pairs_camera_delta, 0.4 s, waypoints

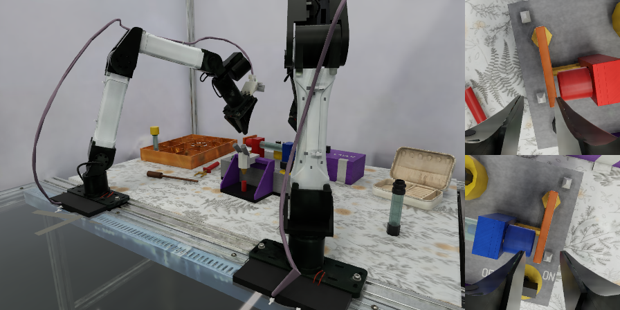R 214 -64 916, 28 57 77, 89 14 -43, 31. L 36 -89 1066, 51 65 57, 61 20 -77, 28. Camera 350, -1 -97 -26

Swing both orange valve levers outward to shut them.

R: position x=+6 y=-2 z=+1 rotation rx=-0.3 ry=+1.9 rz=-0.8 grip=-1 | L: position x=+9 y=-14 z=-2 rotation rx=+1.5 ry=+1.0 rz=-1.9 grip=-2
